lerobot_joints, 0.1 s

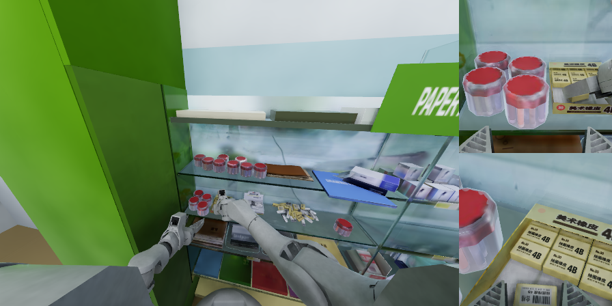R joints -59 5 -35 -66 28 -38 -27, 451 77 27, 73 18 -66, 23 -97 -1, 46. L joints 115 26 4 -126 -22 25 7, 279 193 101, 89 -18 -42, -20 -98 0, 79. Base. Camera -232 25 675, 93 -1 -36, -1 -100 2
{"right_j1.pos": -58.7, "right_j2.pos": 5.4, "right_j3.pos": -35.2, "right_j4.pos": -66.0, "right_j5.pos": 27.9, "right_j6.pos": -38.1, "right_j7.pos": -26.6, "right_grip.pos": 39, "left_j1.pos": 115.4, "left_j2.pos": 25.6, "left_j3.pos": 4.4, "left_j4.pos": -125.9, "left_j5.pos": -22.1, "left_j6.pos": 25.4, "left_j7.pos": 7.0, "left_grip.pos": 66, "forward.pos": 0.0, "left.pos": 0.0, "turn_left.pos": 0.0}

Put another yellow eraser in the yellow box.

{"right_j1.pos": -58.5, "right_j2.pos": 5.4, "right_j3.pos": -35.2, "right_j4.pos": -65.9, "right_j5.pos": 27.9, "right_j6.pos": -37.9, "right_j7.pos": -26.6, "right_grip.pos": 40, "left_j1.pos": 115.4, "left_j2.pos": 25.6, "left_j3.pos": 4.4, "left_j4.pos": -125.9, "left_j5.pos": -22.1, "left_j6.pos": 25.4, "left_j7.pos": 7.0, "left_grip.pos": 65, "forward.pos": 0.0, "left.pos": 0.0, "turn_left.pos": 0.0}
